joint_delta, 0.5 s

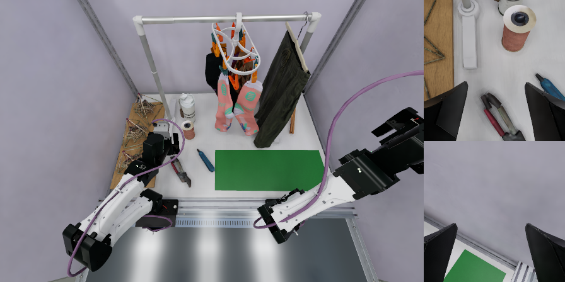R joints -64 42 81 -42 -2 0, 107 -504 462, 47 -88 -6, -88 -47 0, 86. L joints -24 43 31 -17 -18 -10, 269 241 173, 89 -5 -46, -6 -100 0, 74. Camera -122 17 865, 49 3 -87, 0 -100 -3

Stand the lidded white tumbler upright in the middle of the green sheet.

L429681560666406478507
